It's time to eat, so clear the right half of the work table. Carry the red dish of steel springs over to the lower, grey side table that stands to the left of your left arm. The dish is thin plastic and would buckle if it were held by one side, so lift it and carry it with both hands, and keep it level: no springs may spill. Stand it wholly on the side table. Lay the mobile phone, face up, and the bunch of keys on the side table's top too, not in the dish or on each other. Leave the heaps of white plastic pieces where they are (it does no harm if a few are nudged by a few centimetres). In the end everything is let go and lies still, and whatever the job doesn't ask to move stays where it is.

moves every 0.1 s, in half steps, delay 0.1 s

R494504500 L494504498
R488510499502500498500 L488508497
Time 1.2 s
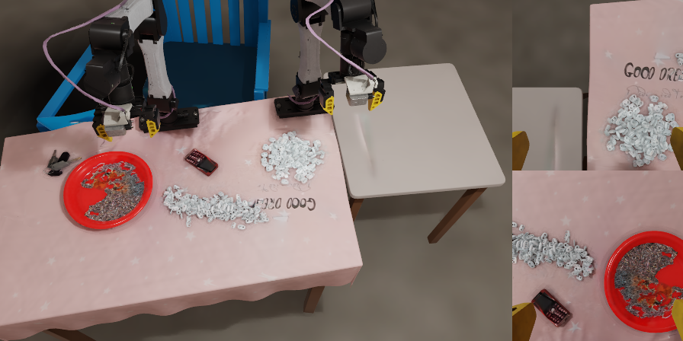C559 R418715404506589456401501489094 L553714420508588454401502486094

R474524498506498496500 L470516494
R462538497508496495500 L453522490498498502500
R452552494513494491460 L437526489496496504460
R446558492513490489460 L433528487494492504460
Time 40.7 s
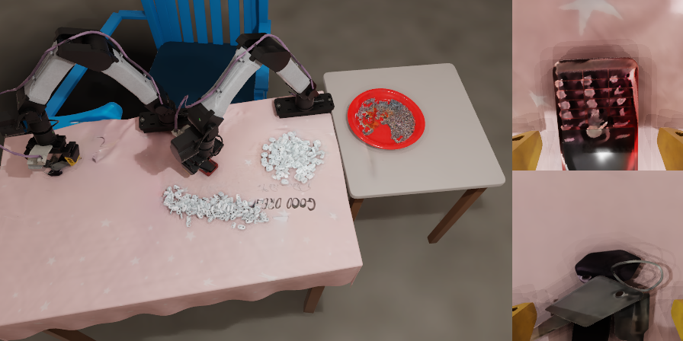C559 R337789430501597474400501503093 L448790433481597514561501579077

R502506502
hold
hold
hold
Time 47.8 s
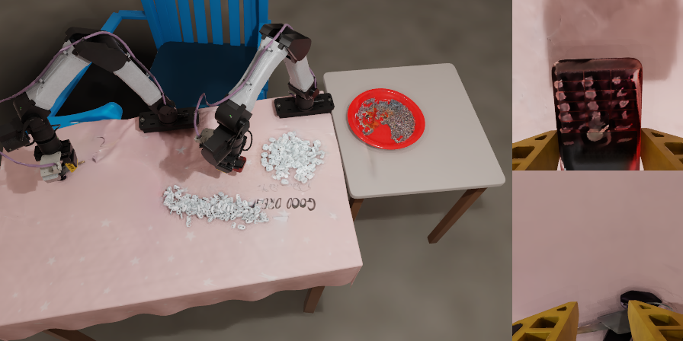C559 R351776416508597478404502474033 L470779426485598513534493594051

R500500500500500500506
hold
R500500500500500500506
R500500500500500500506
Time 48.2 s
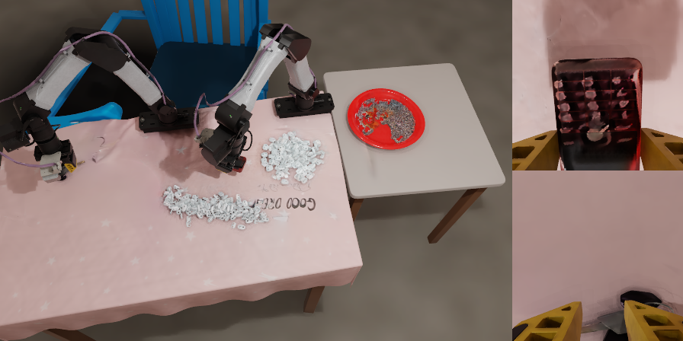C559 R351776416508597478404502474028 L470779426485598513534493594051

hold
R500500500500500500506
hold
R500500500500500500506
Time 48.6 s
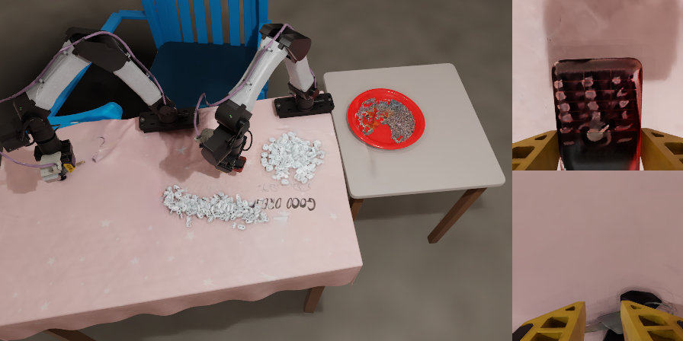C559 R351776416508597478404502474023 L470779426485598513534493594051

R500500500500500500506
hold
R500500500500500500506
hold
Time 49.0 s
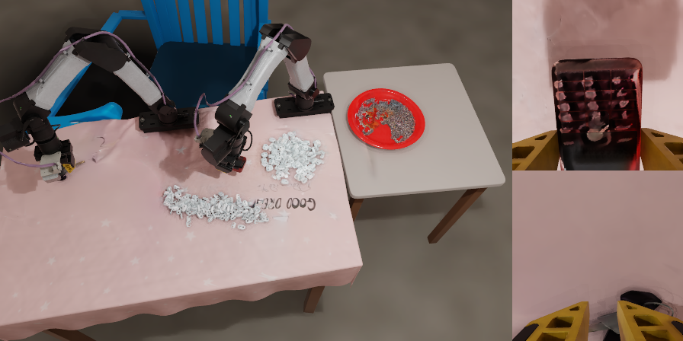C559 R351776416508597478404502474019 L470779426485598513534493594051

R500500500500500500506
R500500500500500500506
hold
R500500500500500500506
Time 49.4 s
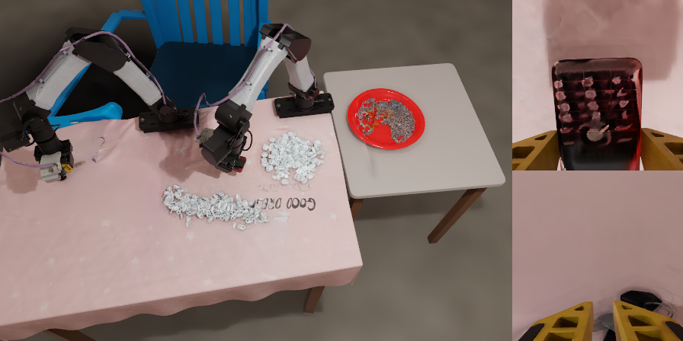C559 R351776416508597478404502474013 L470779426485598513534493594051

hold
R500500500500500500506
R500500500500500500506
hold
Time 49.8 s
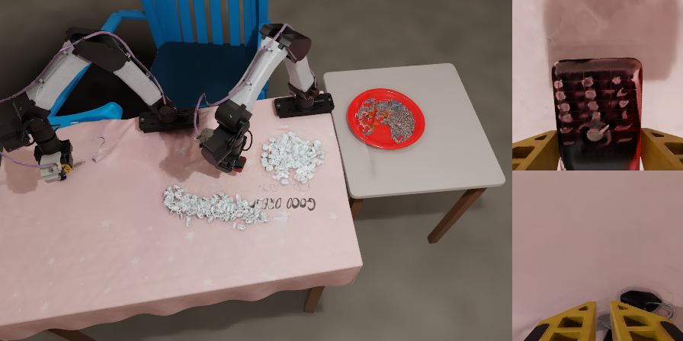C559 R351776416508597478404502474009 L470779426485598513534493594051

R500500500500500500506
hold
R500500500500500500506
R500500500500500500506
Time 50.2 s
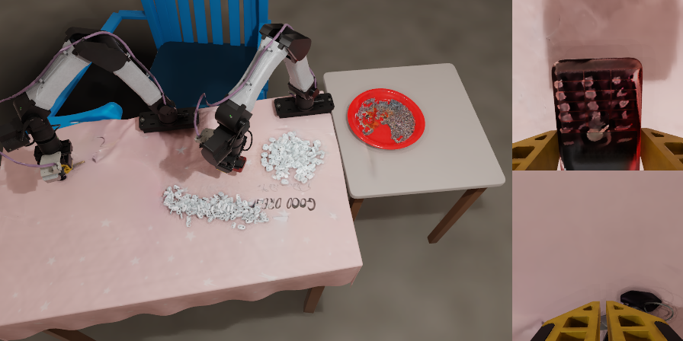C559 R351776416508597478404502474004 L470779426485598513534493594051

hold
R500500500500500500506
hold
R500500500500500500506
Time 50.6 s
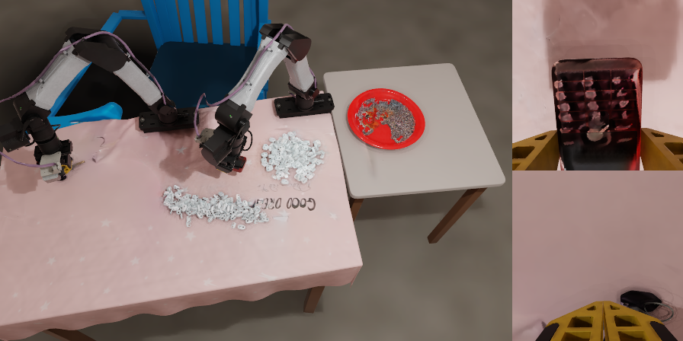C559 R351776416508597478404502474000 L470779426485598513534493594051

R496502506500502500540
R491502511500504500540
R478504528498510500540
R467506542498514500540
R469506538498512500540
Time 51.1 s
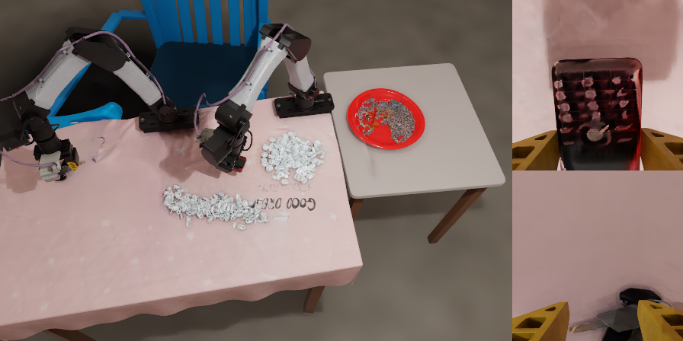C559 R350776418508597478403502476057 L470779426485598513534493594051

R473506534498510500528
R478508526498508500512
R478508526498508500500
R476506526498508500500
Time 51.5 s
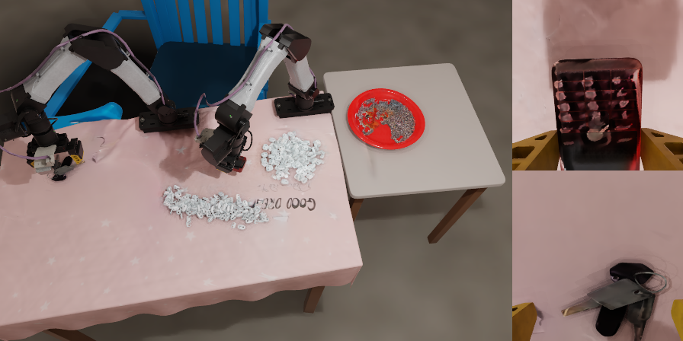C559 R346777423507597477401503483093 L470779426485598513534493594051

R478506520
R481504515496502502500
R481502513496502502500
R479500512
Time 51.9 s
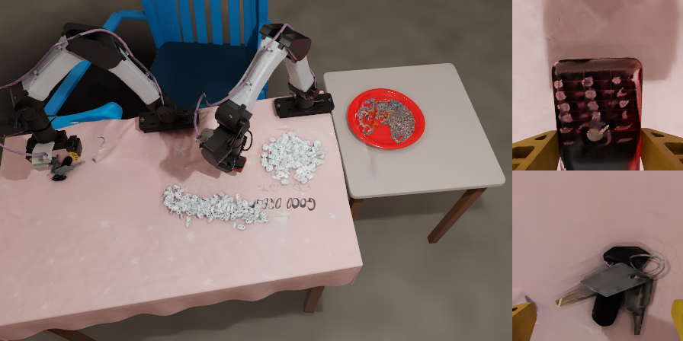C559 R344778426507597478401504487093 L470779426485598513534493594051

R479500512496504504500
R481498509
R484496505
R486496501
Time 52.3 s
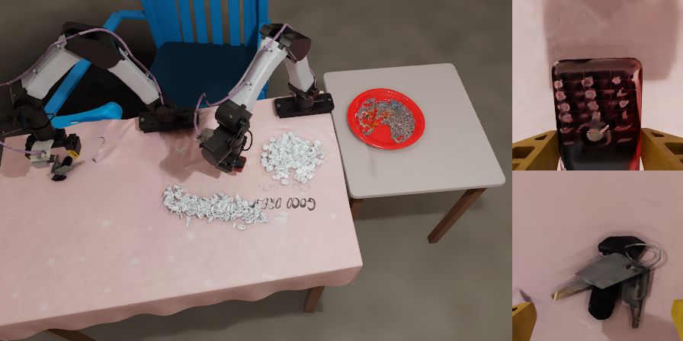C559 R343778429507597477401504490093 L470779426485598513534493594051

R488496499
R488496499
R488496499
R490496499
R492496499
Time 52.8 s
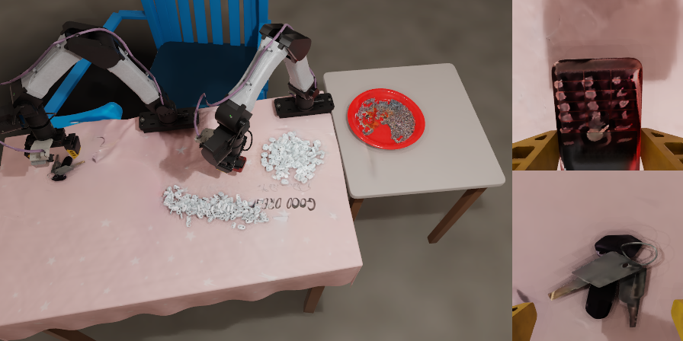C559 R342778429506597476401504490093 L470779426485598513534493594051

R494496498
R496498498
R496498498
hold
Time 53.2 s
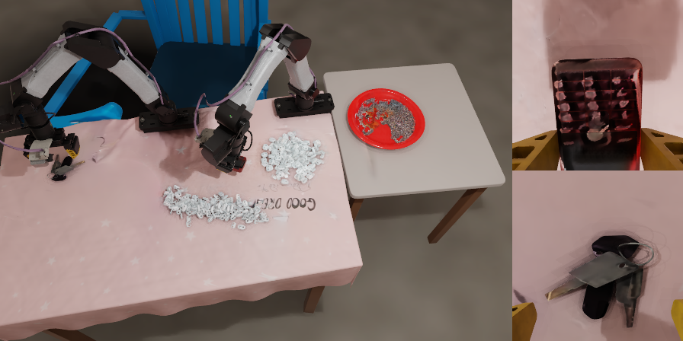C559 R341778429505597475401503489093 L470779426485598513534493594051

hold
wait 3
R500506500
R500512498
R500528494500504498500
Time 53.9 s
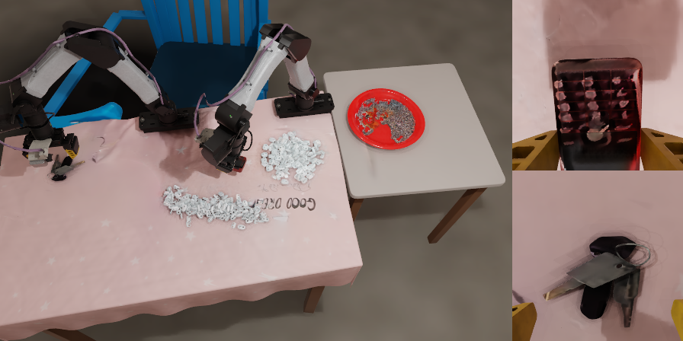C559 R341778428505597475401502489093 L470779426485598513534493594051

R501542490500506498500
R505540492502506498500
R508542495502508496500
R509538493502508498500
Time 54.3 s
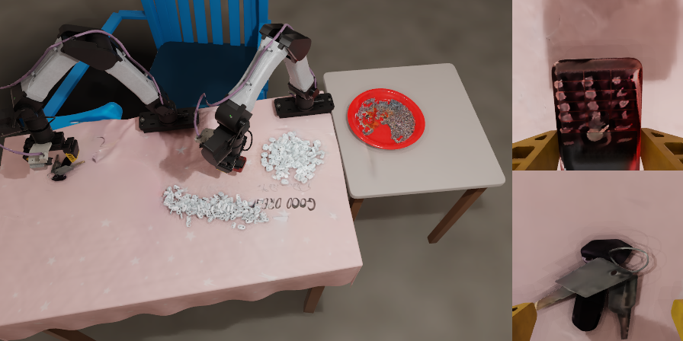C559 R339782428504597475400502491093 L470779426485598513534493594051

R509538491502508498500
R513536493502506498500
R511532493502506498500
R510528495502506498500
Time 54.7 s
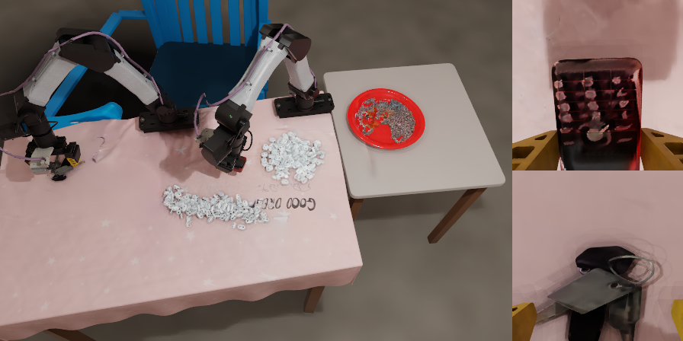C559 R339786427503597474400501493093 L470779426485598513534493594051

R510528495502506498500
R512530497502506496500
R512528497504504496500
R512522499504504496500
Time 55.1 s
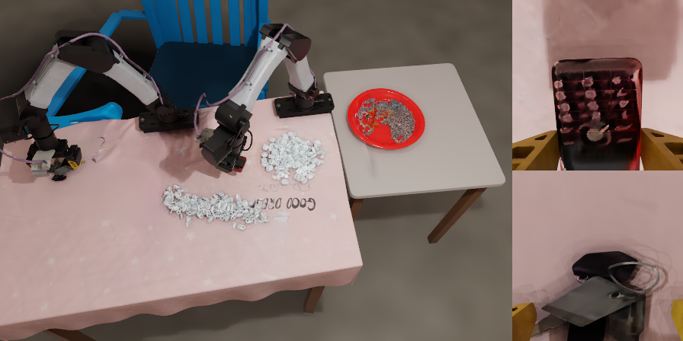C559 R339789426503597474400502495093 L470779426485598513534493594051

R514516499
R514514501
R516512501
R516514503
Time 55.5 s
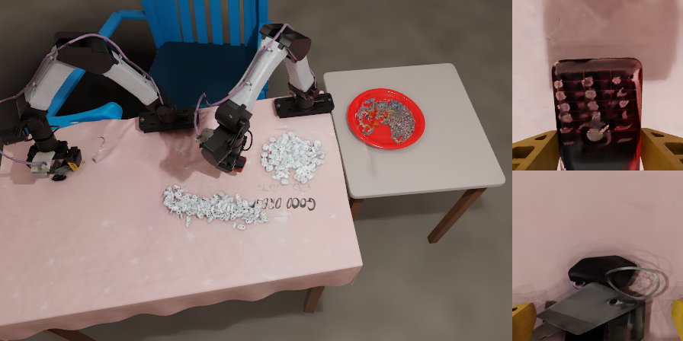C559 R339790425502596474400501496093 L470779426485598513534493594051

R514510503
R506506504
R504504504
R504504504
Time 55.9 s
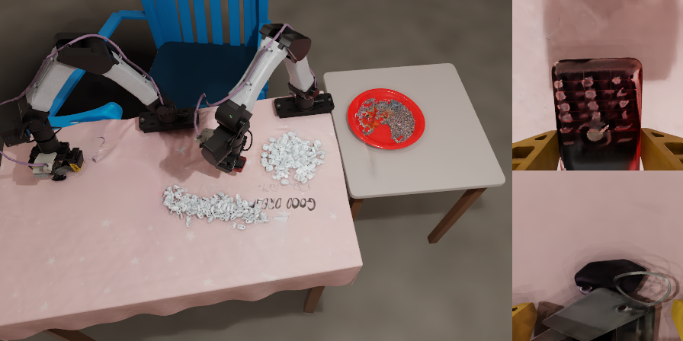C559 R340791425503597474400502496093 L470779426485598513534493594051

R504504504502500500495
R504504504502500500495
R504504504502500498491
R508504505502500498491
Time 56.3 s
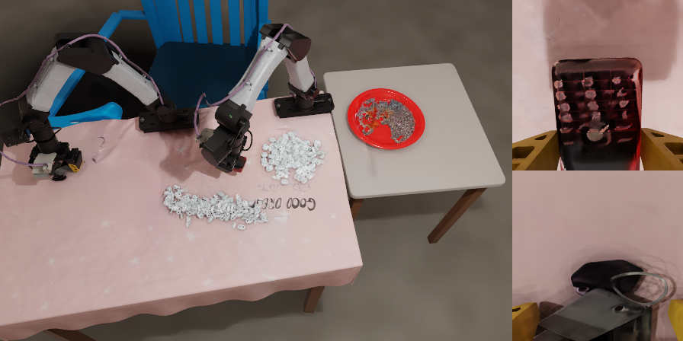C559 R340791425502597474400501497088 L470779426485598513534493594051

R508504505502500498491
R508504505502500498491
R508504505502500498491
R508504505502500498491
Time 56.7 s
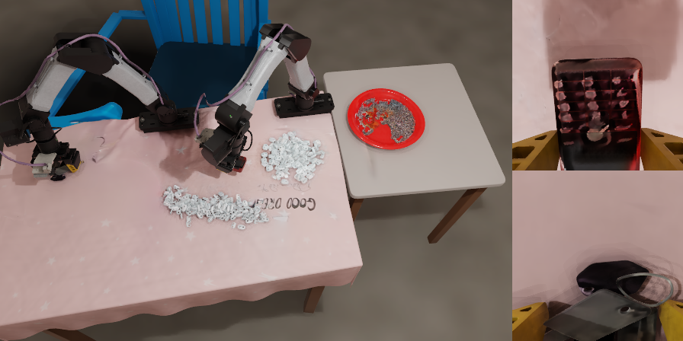C559 R340791425502597474400501497075 L470779426485598513534493594051

R508504507502498498491
R506504504502498498495
R506504504502498498495
R508504507502498498495
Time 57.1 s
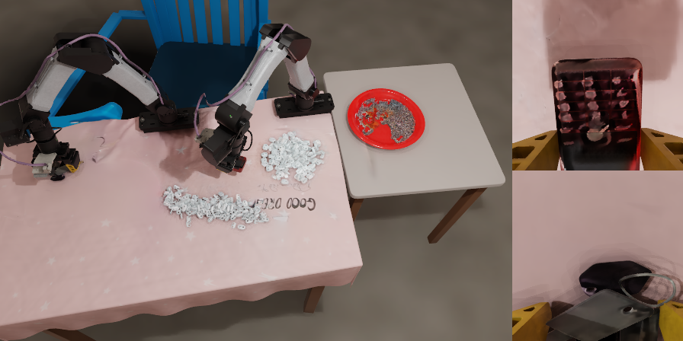C559 R340791425502597474400501497073 L470779426485598513534493594051

R508504505502498498506
R508504505
R508504505
R506504504
R506504506
R508504507
R506504504
R508498505 L500494498
R508492505 L502490498500498500500
R510472503 L512482495500492500500
R512454501502496498500 L525476492500488500500
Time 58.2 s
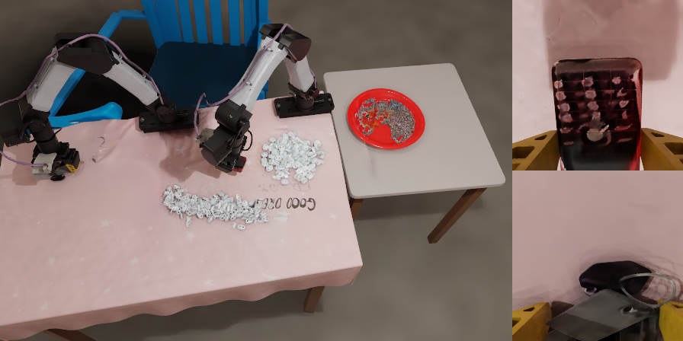C559 R340791425502597474400501497073 L470779426485598513534493594051

R523432492502490498500 L549476484502476500500
R526410480500484500500 L570482481502468498500
R529402464498476506500 L584492482504460496500
R535406455495470508500 L587498486504458496500
